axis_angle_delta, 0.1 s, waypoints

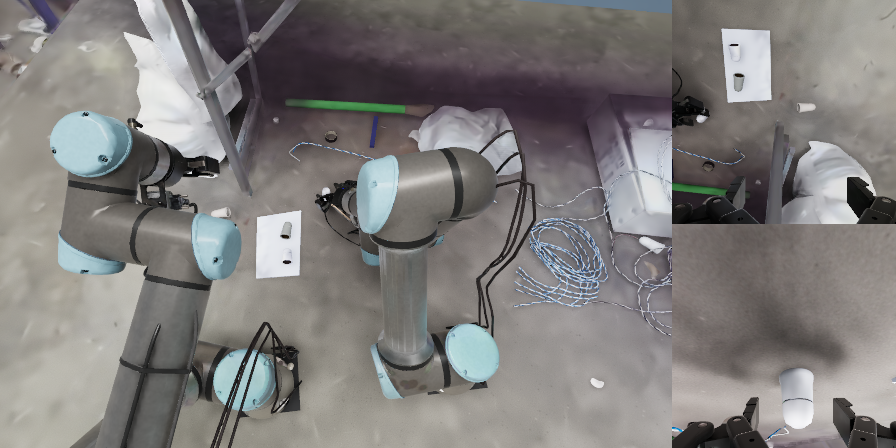R 551 22 37, 66 39 -65, -51 86 0, 66. L 374 304 428, 50 1 -87, 1 100 1, 88. Camera -86 40 1007, 47 -3 -88, -11 -99 -2

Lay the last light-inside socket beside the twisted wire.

right position: 0.2 0.1 -0.3; rotation: 0.86 0.11 0.49 0.5; gripper: 6.6
